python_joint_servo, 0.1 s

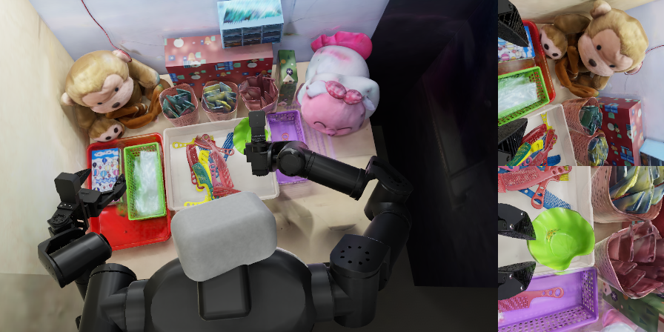R joints -47 -38 69 -106 -109 23 -75, 470 -105 124, 49 -5 -87, -3 -100 4, 29. L joints 18 11 30 -153 -15 75 -56, 380 350 266, 79 -19 -58, -25 -97 -1, 92. Camera 28 -47 1313, 30 -1 -95, -9 -100 -1
right.servo_j([-0.828, -0.670, 1.212, -1.859, -1.897, 0.397, -1.313])
right.gripper.move(0.029)
left.servo_j([0.323, 0.185, 0.519, -2.679, -0.253, 1.302, -0.971])
left.gripper.move(0.092)

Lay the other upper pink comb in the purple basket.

right.servo_j([-0.842, -0.513, 1.247, -1.776, -1.880, 0.380, -1.360])
right.gripper.move(0.030)
